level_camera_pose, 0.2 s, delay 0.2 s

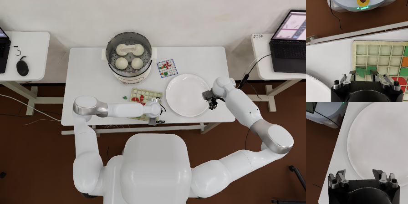R 355 1266 392, 0 100 0, -33 0 94, 70. L 27 1375 372, 4 97 26, -99 0 14, 37. Camera 1396, 1 95 30, 100 -1 0
R589816348500600500467500594070 L507844343504597526401500514037

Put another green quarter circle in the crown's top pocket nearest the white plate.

L504844348504597526401500514037
